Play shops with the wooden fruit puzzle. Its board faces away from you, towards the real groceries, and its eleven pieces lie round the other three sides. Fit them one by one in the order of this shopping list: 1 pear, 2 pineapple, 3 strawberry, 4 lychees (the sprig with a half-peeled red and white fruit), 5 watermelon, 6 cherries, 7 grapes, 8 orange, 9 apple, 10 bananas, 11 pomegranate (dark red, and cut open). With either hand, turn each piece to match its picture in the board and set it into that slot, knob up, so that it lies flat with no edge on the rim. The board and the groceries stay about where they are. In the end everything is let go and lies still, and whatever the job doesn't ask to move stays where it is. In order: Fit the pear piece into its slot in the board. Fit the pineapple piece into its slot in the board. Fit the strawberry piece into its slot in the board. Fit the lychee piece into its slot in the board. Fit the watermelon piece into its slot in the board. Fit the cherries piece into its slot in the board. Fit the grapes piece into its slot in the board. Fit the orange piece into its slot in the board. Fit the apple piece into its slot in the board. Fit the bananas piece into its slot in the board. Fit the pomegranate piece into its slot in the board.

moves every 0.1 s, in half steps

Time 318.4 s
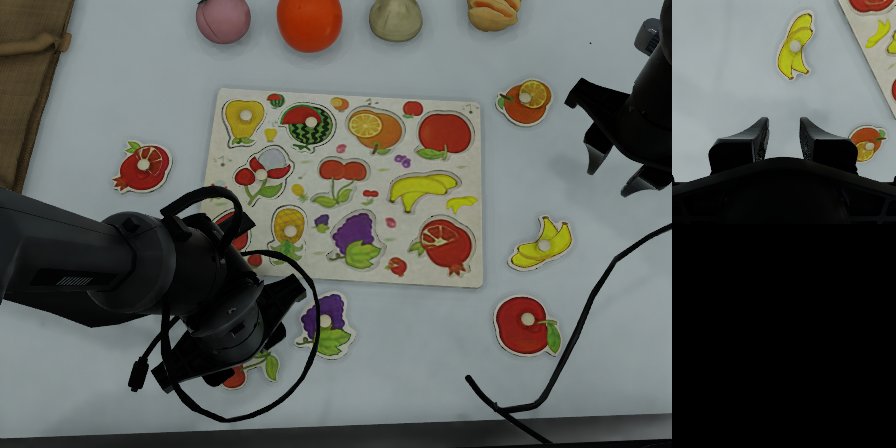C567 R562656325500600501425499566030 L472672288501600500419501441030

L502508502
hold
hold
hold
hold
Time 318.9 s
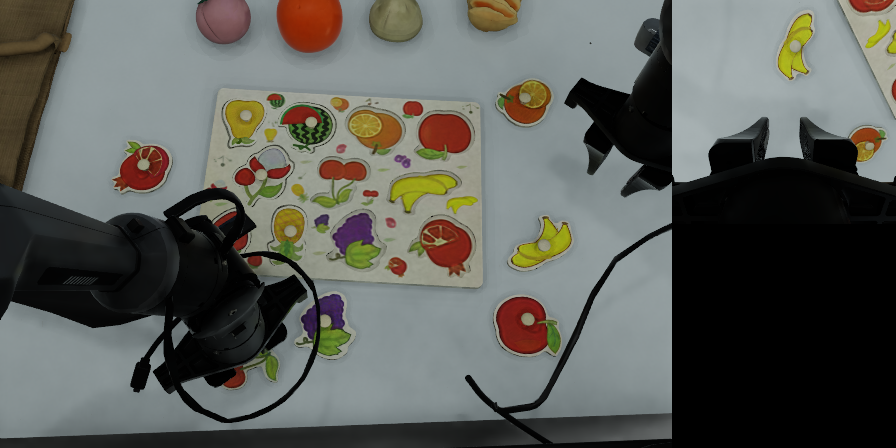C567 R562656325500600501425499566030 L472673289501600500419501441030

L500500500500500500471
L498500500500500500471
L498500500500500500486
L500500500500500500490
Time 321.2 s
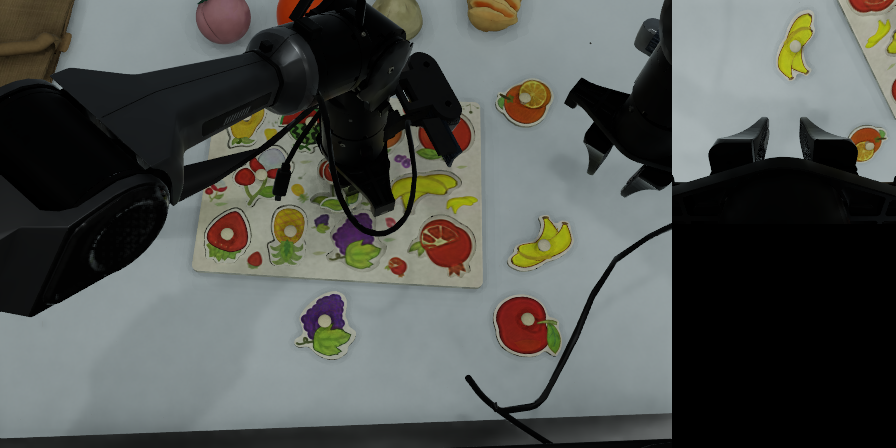C567 R562656325500600501425499566030 L503667330501600498466502594011

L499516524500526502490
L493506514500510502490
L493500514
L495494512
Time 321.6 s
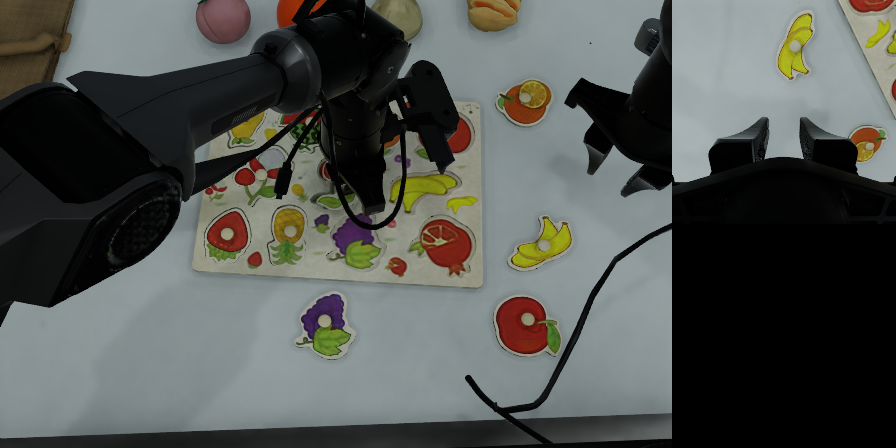C567 R562656325500600501425499566030 L502670331500600497472503596011

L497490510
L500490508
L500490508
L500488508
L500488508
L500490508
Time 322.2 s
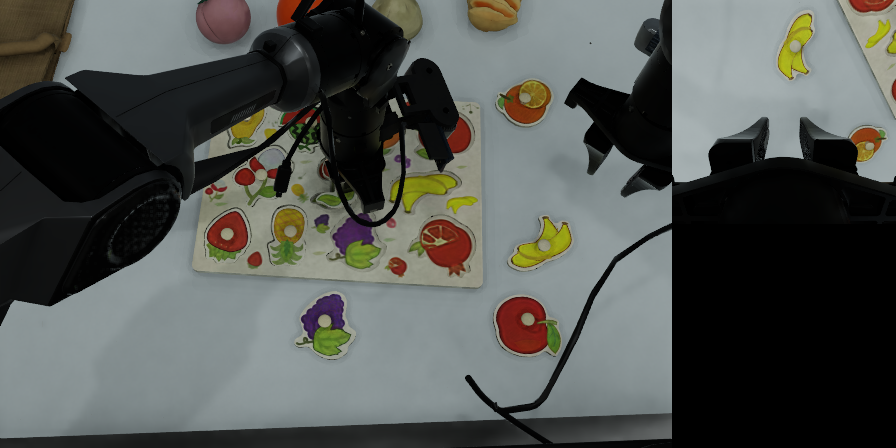C567 R562656325500600501425499566030 L502669332500600497473503596011

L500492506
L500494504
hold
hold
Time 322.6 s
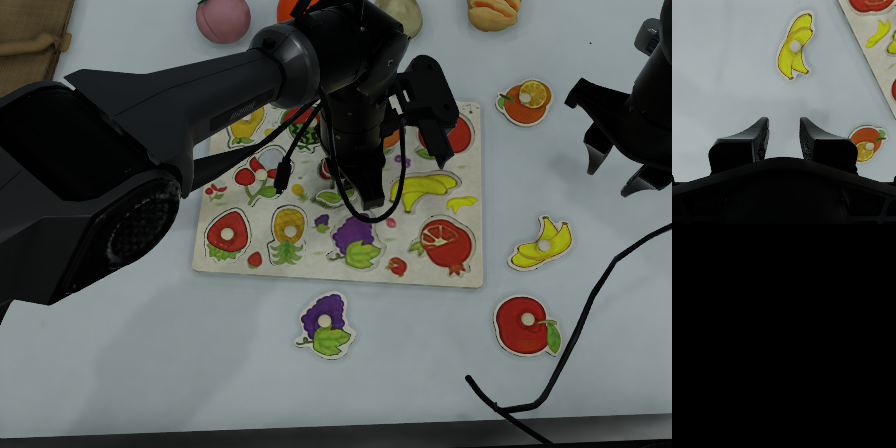C567 R562656325500600501425499566030 L502669332500600497473503596011

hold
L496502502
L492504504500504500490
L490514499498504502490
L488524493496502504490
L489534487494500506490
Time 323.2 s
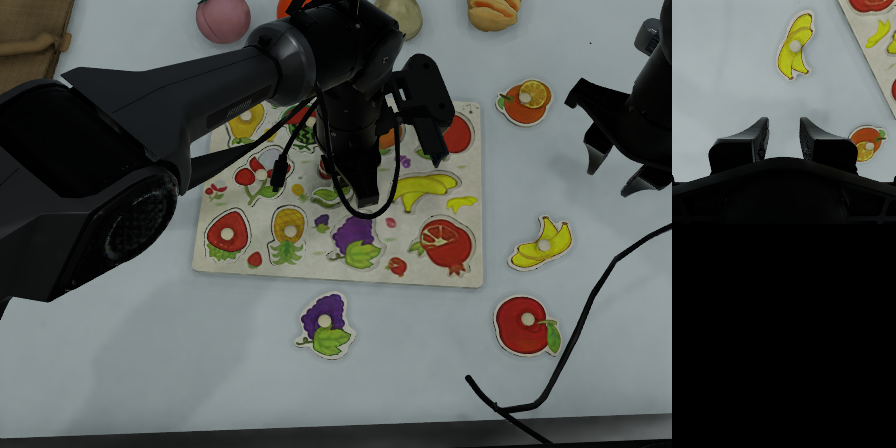C567 R562656325500600501425499566030 L501669333499600497474503597011

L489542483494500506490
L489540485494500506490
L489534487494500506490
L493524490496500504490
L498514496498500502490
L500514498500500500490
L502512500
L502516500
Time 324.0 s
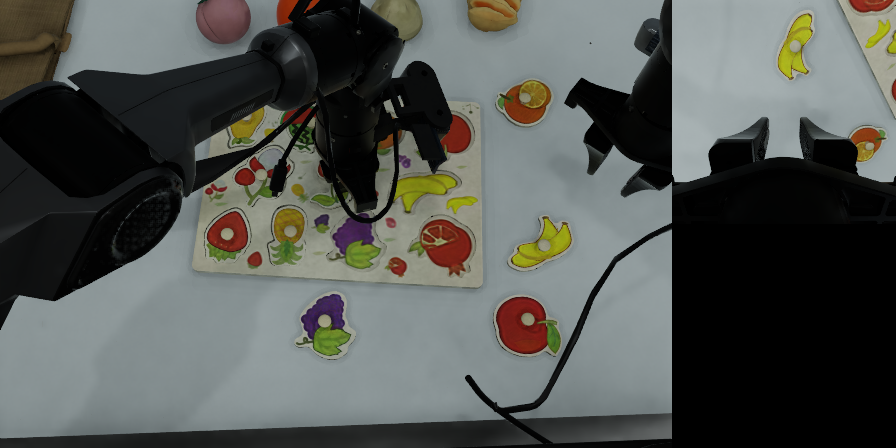C567 R562656325500600501425499566030 L500671332498600496474504597011

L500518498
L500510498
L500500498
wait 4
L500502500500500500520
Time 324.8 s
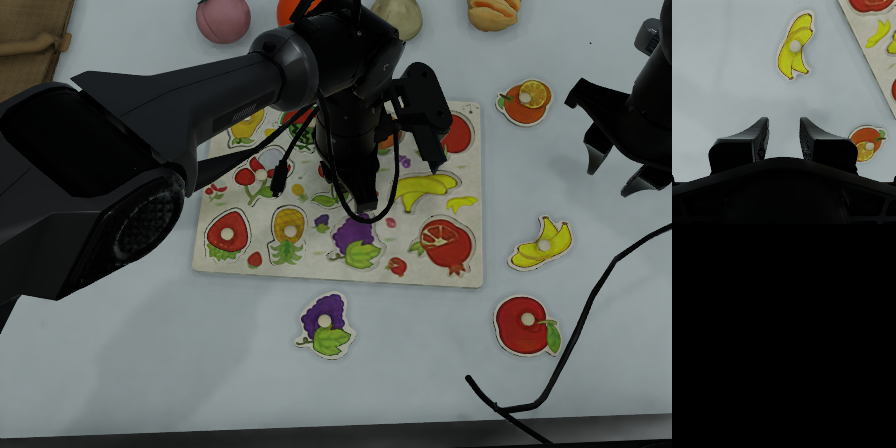C567 R562656325500600501425499566030 L500672332498600496474504597011

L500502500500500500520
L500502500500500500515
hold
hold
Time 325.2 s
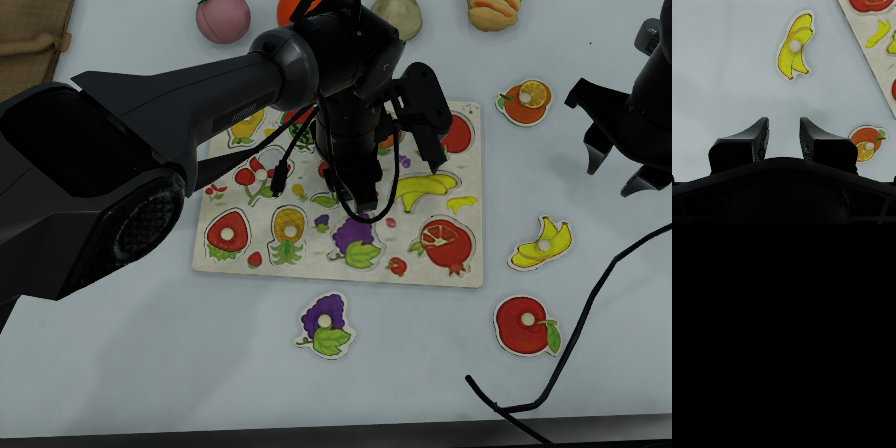C567 R562656325500600501425499566030 L500671332498600496474504597030

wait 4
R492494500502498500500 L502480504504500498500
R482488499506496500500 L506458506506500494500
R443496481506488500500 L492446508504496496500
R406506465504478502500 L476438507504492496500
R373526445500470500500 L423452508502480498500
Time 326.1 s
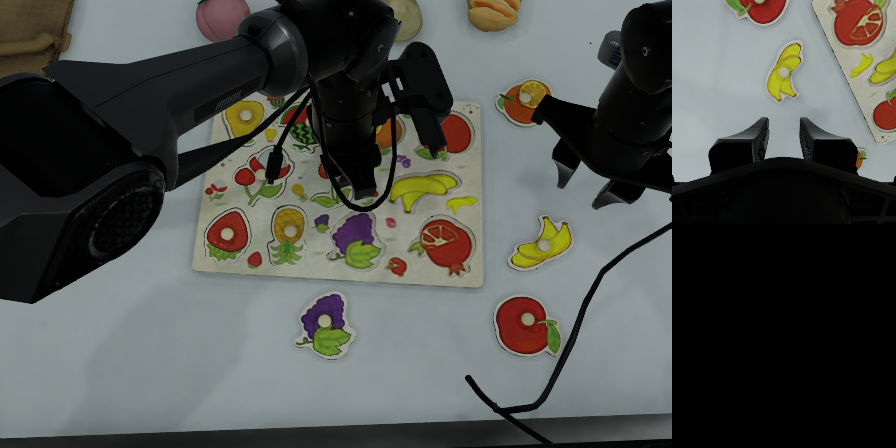C567 R555656321500600502421499561030 L500665333500600498474502597030

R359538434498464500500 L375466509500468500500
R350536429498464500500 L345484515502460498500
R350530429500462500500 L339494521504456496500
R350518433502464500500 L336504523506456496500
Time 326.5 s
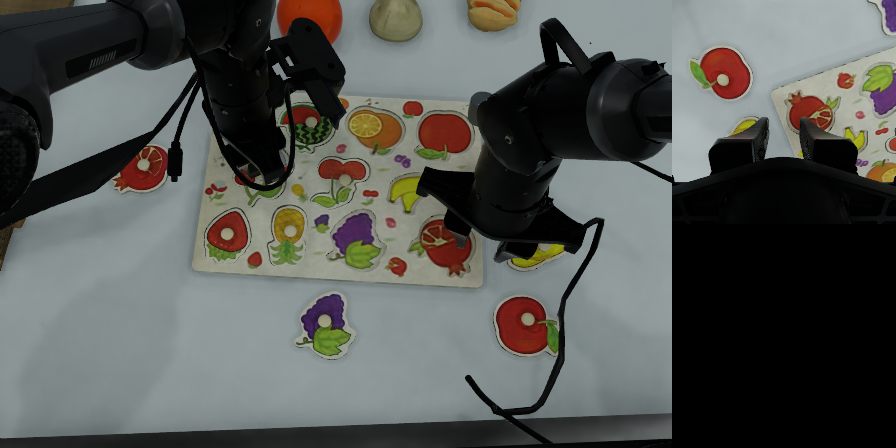C567 R528662307500600500409500541030 L473662335500600497453503588030

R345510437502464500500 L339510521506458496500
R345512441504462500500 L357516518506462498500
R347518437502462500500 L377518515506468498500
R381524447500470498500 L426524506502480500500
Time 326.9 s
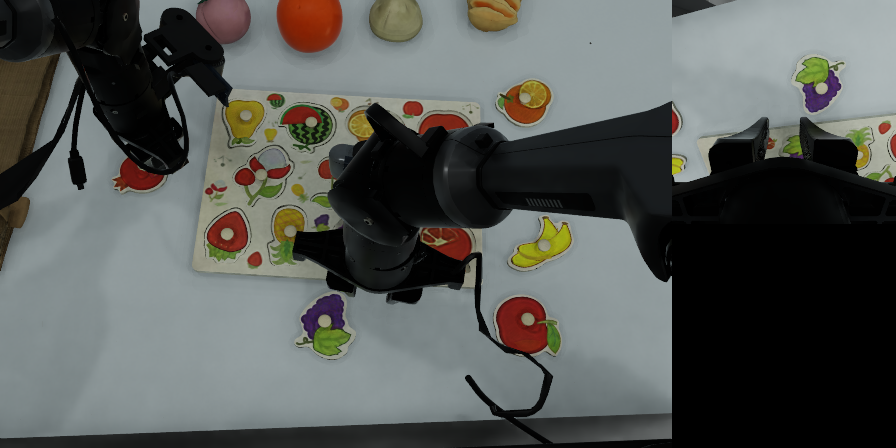C567 R502664297498600501402498520030 L449665338501600498434502576030

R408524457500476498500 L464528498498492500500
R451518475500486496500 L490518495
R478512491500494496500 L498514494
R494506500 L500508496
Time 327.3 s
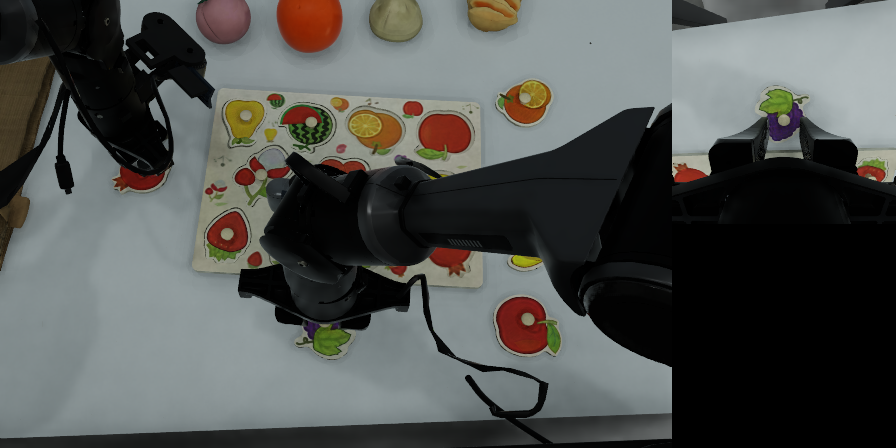C567 R493667293498600501401498513030 L447667339501600498433502574030

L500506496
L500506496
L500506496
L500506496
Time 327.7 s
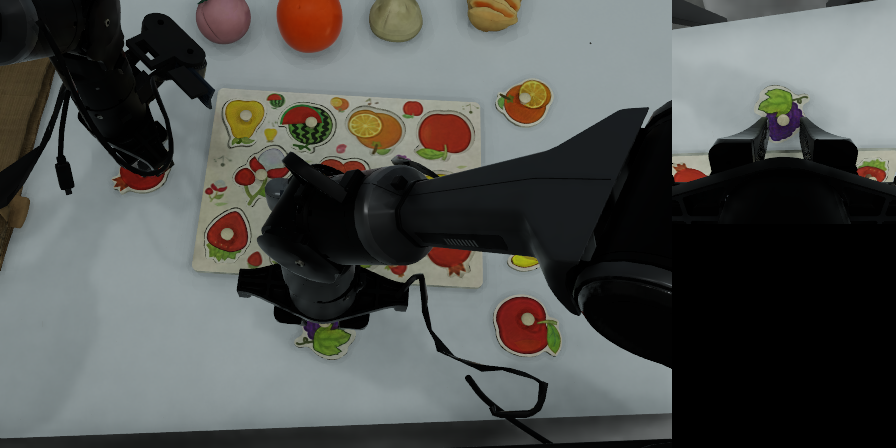C567 R493668293499600501401499513030 L447667339501600498433502574030

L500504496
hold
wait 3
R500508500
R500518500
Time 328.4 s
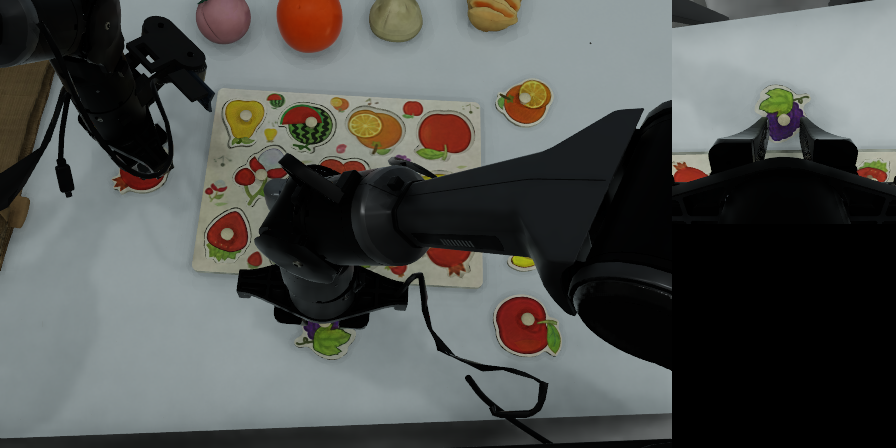C567 R494668293500600501401500512030 L446668338501600498433502574030

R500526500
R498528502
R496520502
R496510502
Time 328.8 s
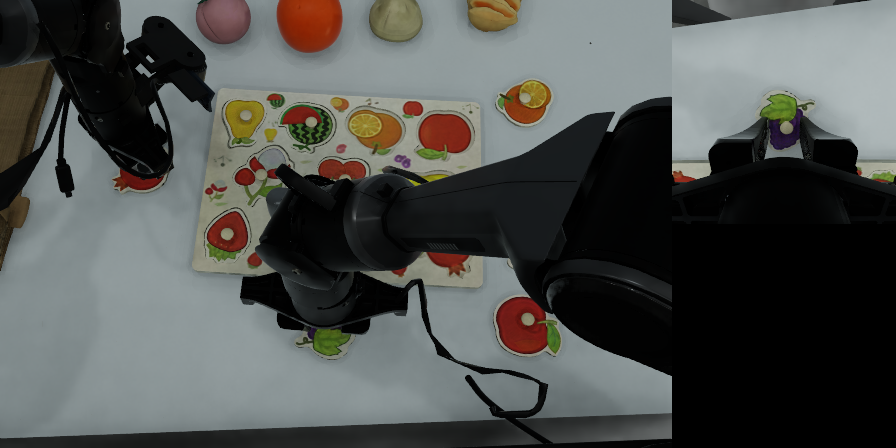C567 R494672293501600500401501512030 L446668338501600498433502574030

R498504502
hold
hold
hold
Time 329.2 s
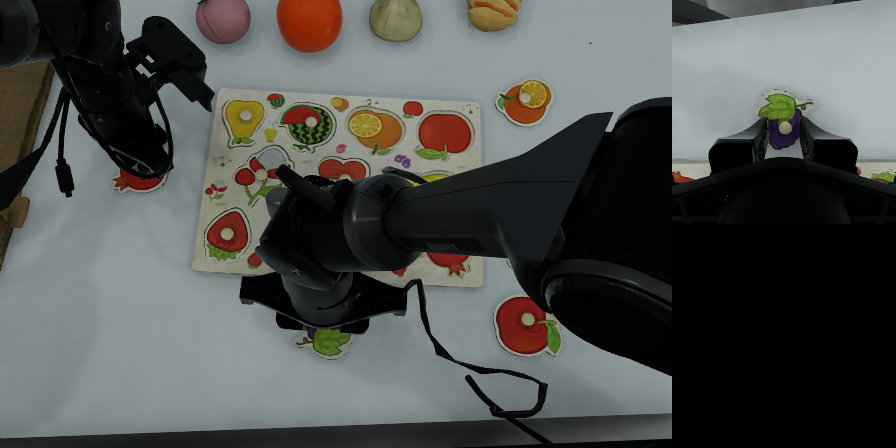C567 R494672293501600501401500512030 L446668338501600498433502574030

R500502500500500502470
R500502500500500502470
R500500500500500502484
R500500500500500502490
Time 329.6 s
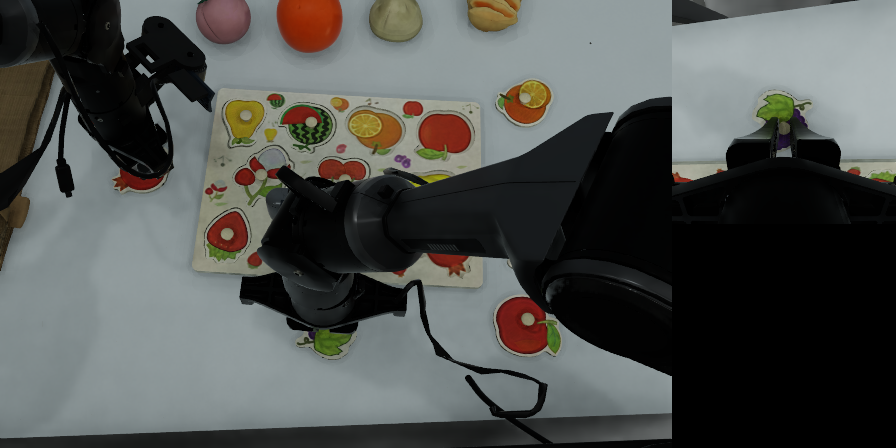C567 R494672293500600501401500512011 L446668338501600498433502574030

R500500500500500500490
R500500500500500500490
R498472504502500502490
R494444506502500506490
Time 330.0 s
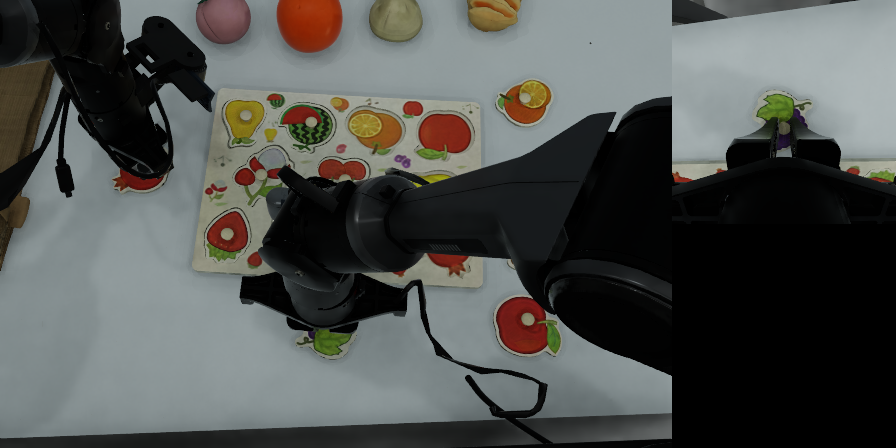C567 R493671293499600502401499512011 L446668338501600498433502574030

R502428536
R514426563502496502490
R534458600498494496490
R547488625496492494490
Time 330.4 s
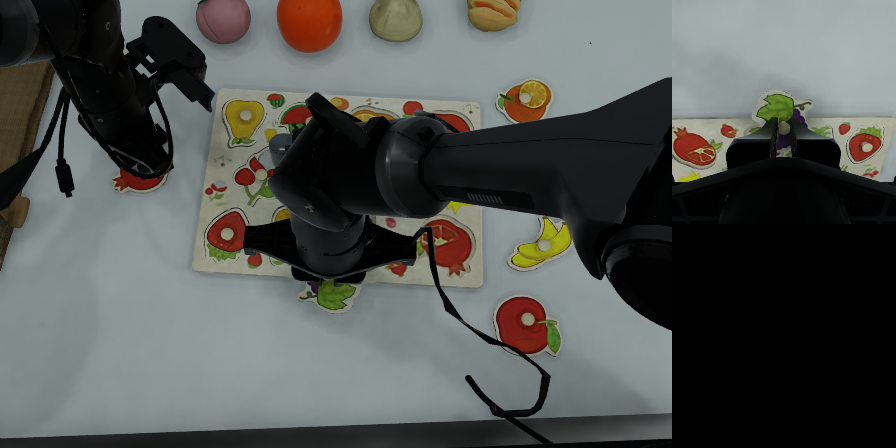C567 R495663302497600503401497510011 L446668338501600498433502574030

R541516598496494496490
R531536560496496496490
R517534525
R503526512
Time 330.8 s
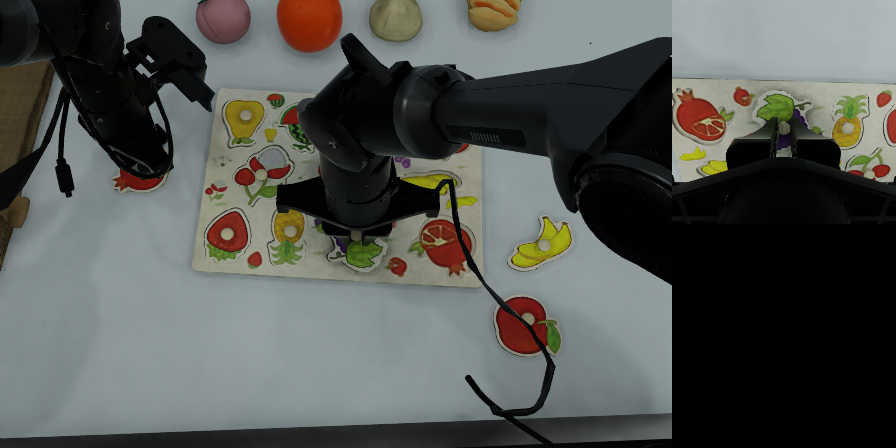C567 R502668314500600500400500507011 L446668338501600498433502574030

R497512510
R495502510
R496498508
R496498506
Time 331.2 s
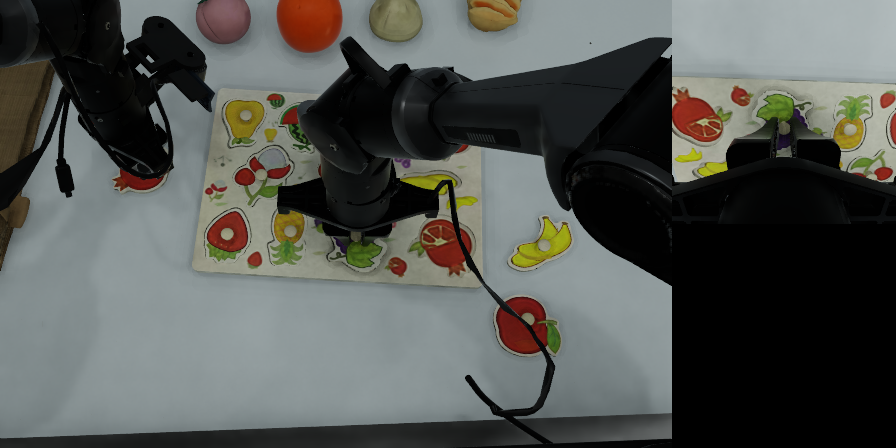C567 R501669315500600501400500507011 L446668338501600498433502574030

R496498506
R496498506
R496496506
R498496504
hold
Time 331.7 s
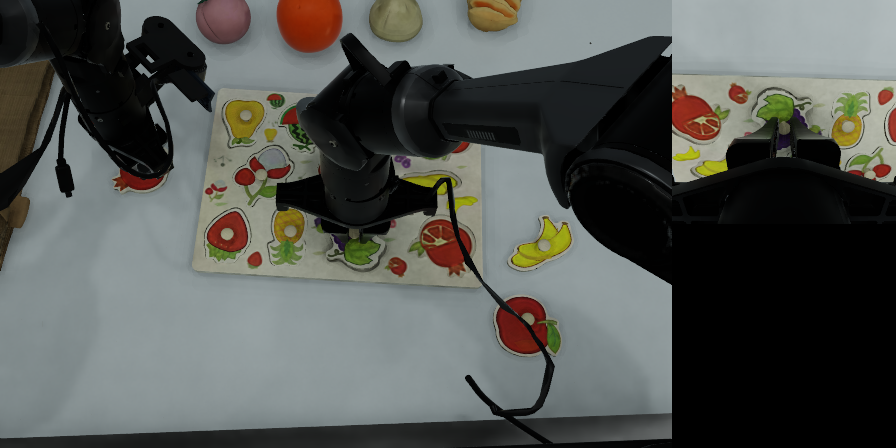C567 R501669315499600501400499507011 L446668338501600498433502574030

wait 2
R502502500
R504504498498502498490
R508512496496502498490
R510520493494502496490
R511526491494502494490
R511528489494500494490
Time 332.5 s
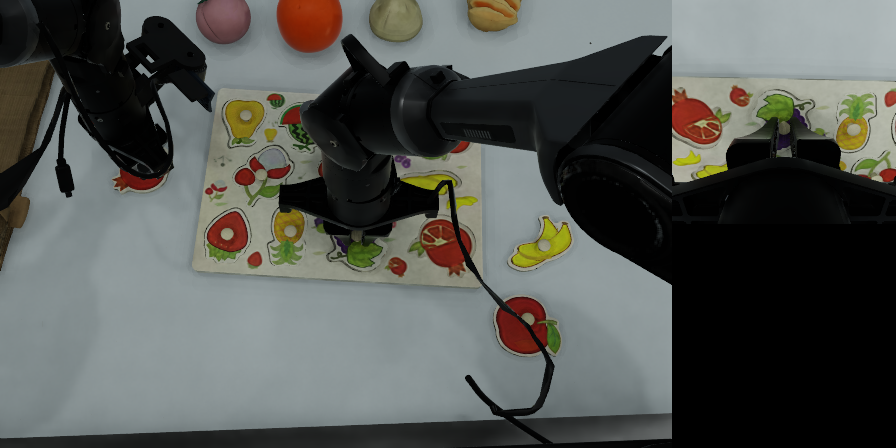C567 R502670315500600499400500508011 L446668338501600498433502574030

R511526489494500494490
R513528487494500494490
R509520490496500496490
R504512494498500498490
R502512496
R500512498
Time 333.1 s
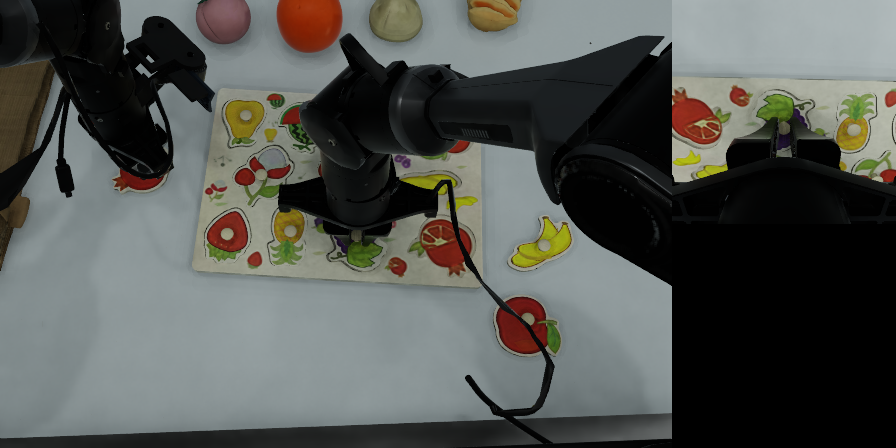C567 R502671315501600499400501508011 L446668338501600498433502574030

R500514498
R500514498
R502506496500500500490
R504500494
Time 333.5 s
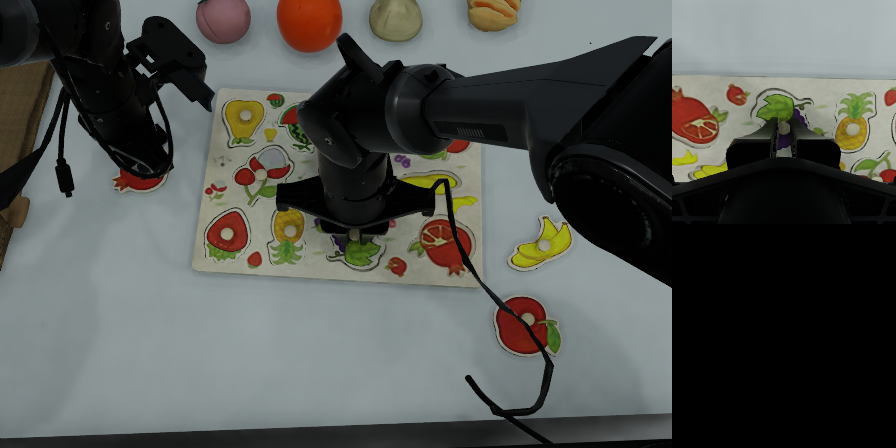C567 R501671316501600499400501508011 L446668338501600498433502574030

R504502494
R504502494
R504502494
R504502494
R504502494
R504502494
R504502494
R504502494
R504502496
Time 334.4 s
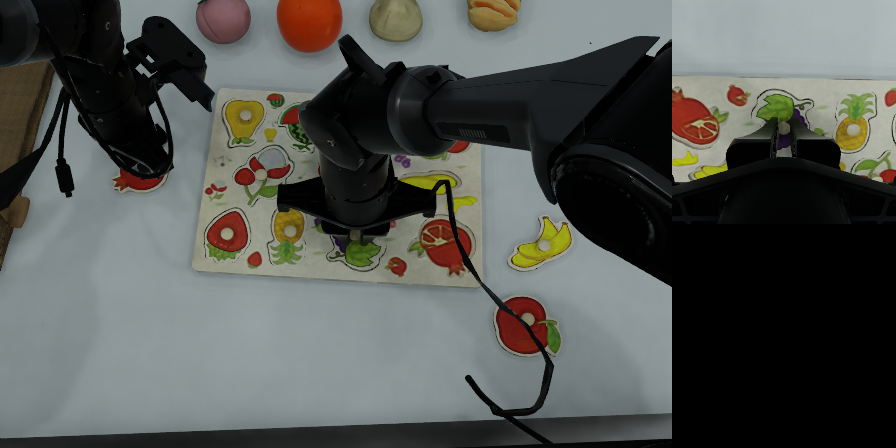C567 R501671315500600499400500508011 L446668338501600498433502574030

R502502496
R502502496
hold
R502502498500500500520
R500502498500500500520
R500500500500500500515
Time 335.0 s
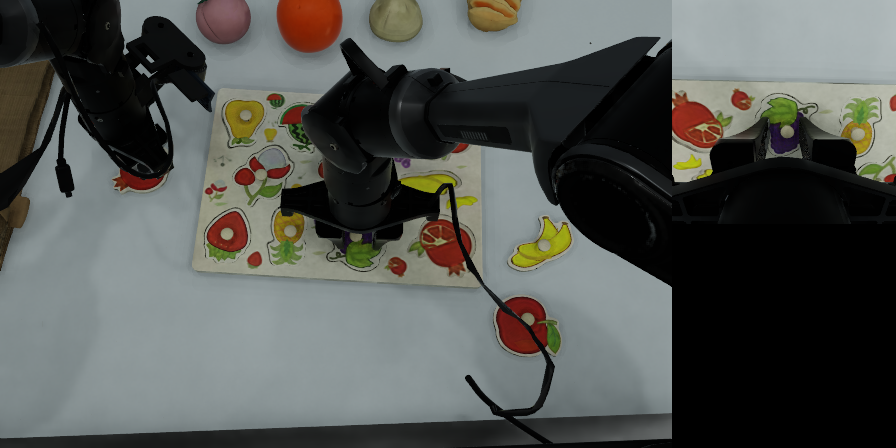C567 R502672315501600498400501508029 L446668338501600498433502574030

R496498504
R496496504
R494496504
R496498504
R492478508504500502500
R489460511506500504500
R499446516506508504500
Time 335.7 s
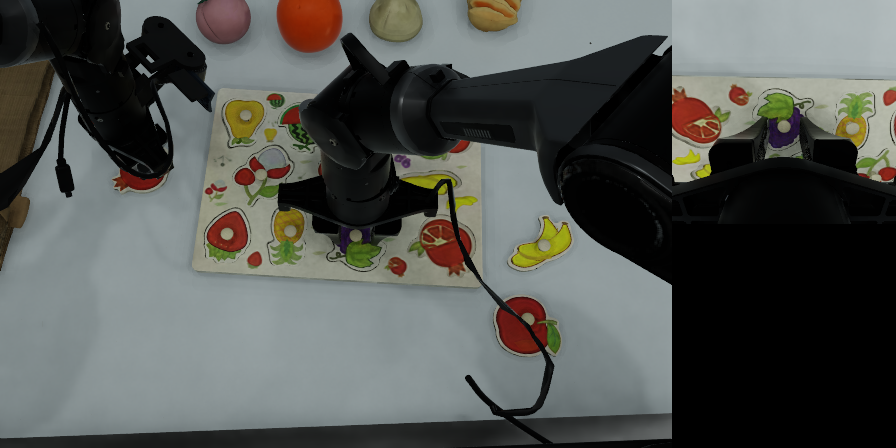C567 R501670315500600499400500508030 L446668338501600498433502574030

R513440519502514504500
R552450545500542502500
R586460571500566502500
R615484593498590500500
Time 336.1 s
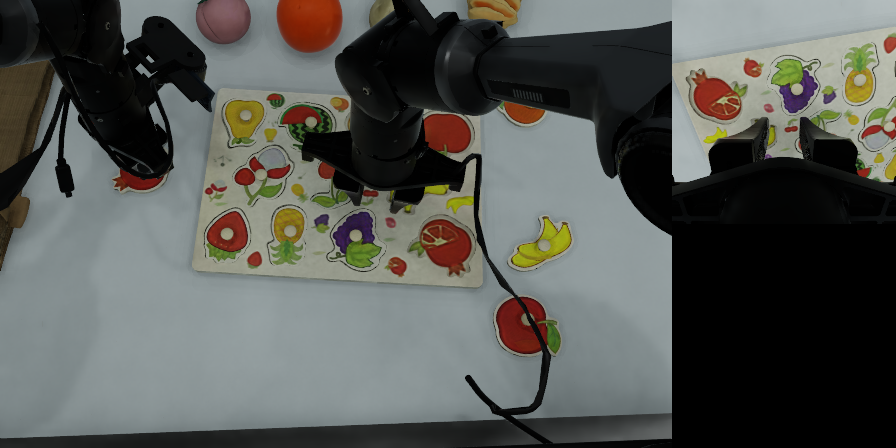C567 R509662324498600502405498531030 L446668338501600498433502574030

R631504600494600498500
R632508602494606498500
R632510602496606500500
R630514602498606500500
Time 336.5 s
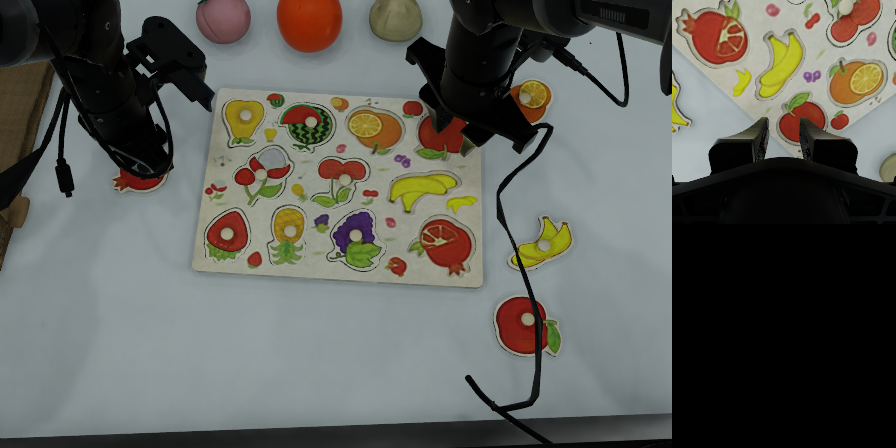C567 R529663342499600502439498579030 L446668338501600498433502574030

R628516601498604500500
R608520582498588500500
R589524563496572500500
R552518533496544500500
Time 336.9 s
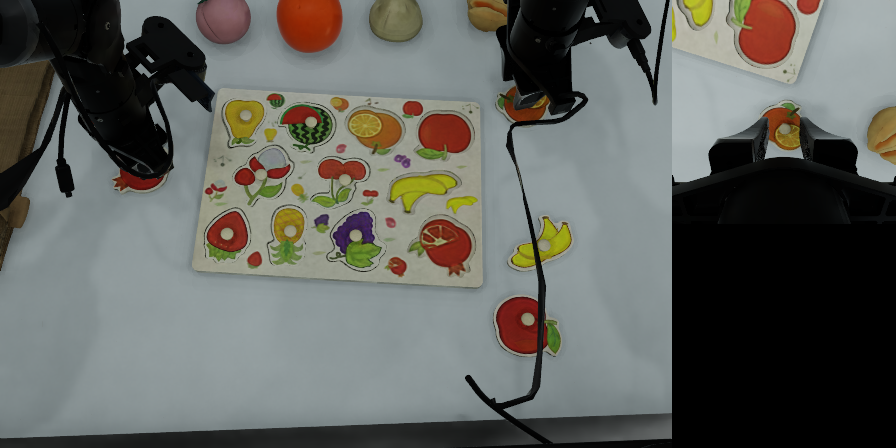C567 R545667357501600503482497598030 L446668338501600498433502574030

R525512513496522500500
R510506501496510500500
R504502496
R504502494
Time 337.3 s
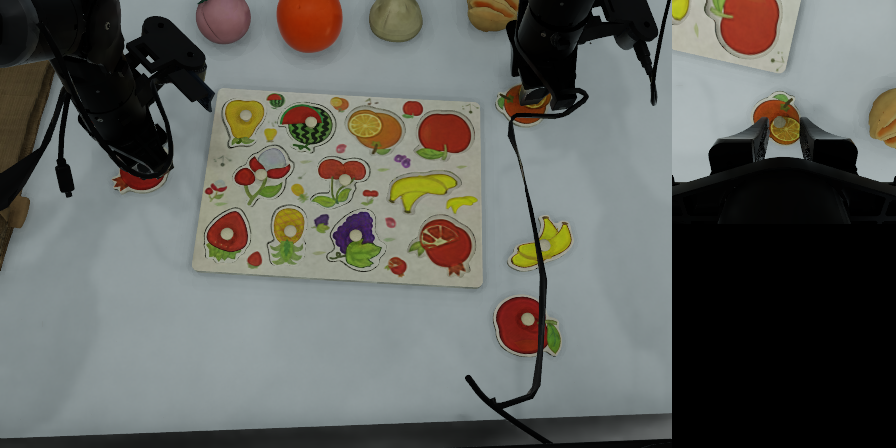C567 R547668358501600503488497599030 L446668338501600498433502574030

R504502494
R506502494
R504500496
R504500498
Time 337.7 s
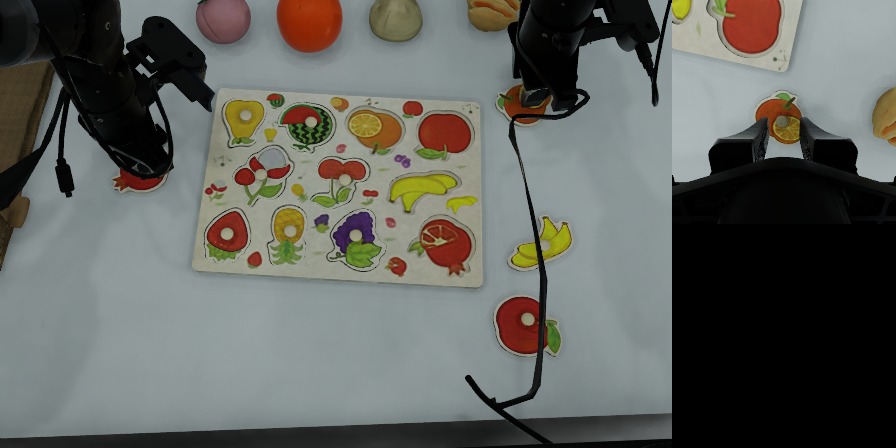C567 R547668358501600501489499599030 L446668338501600498433502574030

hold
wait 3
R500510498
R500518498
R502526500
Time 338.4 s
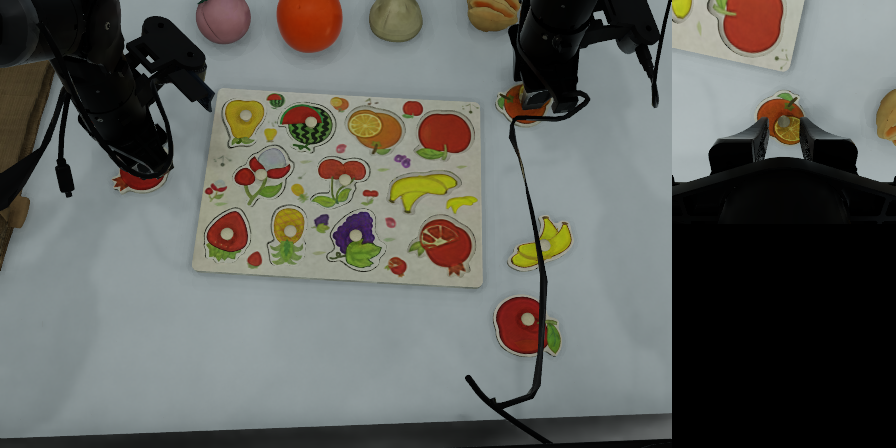C567 R547669357501600500489500599030 L446668338501600498433502574030

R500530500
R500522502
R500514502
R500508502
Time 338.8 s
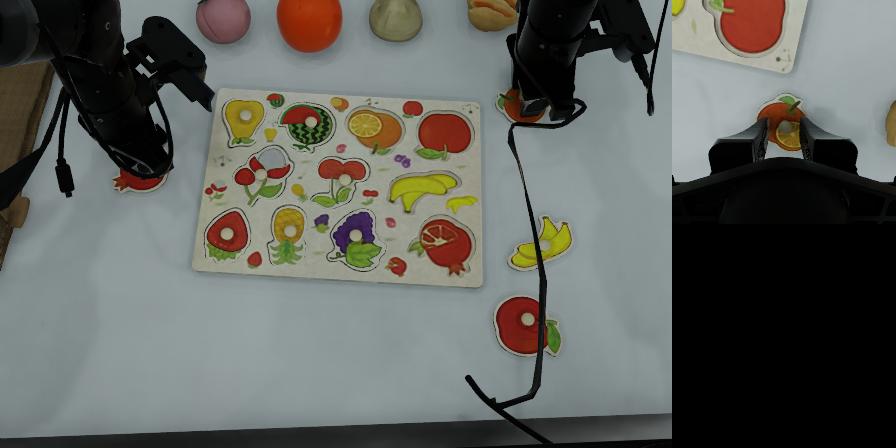C567 R548672357501600499489501599030 L446668338501600498433502574030

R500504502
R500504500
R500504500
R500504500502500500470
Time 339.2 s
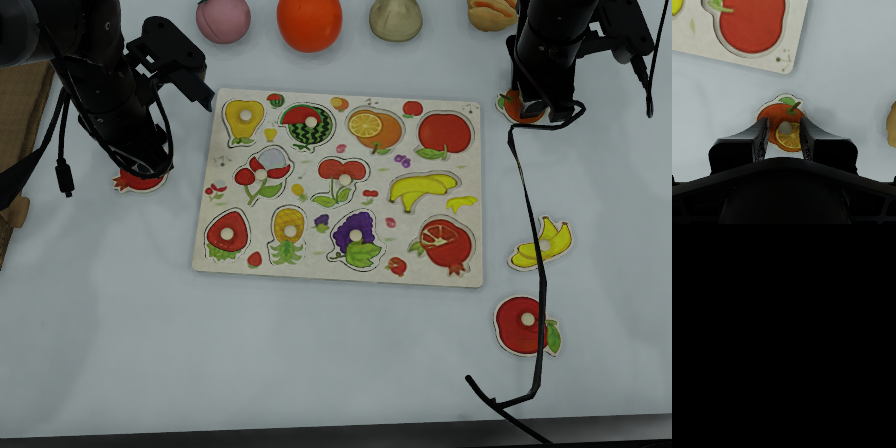C567 R548672357501600500489500599030 L446668338501600498433502574030

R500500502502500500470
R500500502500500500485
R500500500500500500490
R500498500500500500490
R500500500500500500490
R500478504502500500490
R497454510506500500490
